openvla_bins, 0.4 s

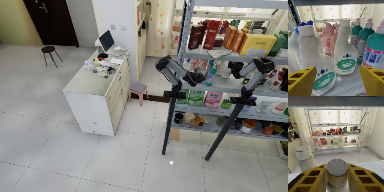R 896 -347 1568, 30 -68 67, 95 21 -21, 29. L 488 -209 1457, 39 -57 72, 92 29 -27, 72. Camera 1031, 0 -72 -69

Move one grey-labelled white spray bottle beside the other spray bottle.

128 128 128 128 128 128 73 128 128 128 128 128 128 196
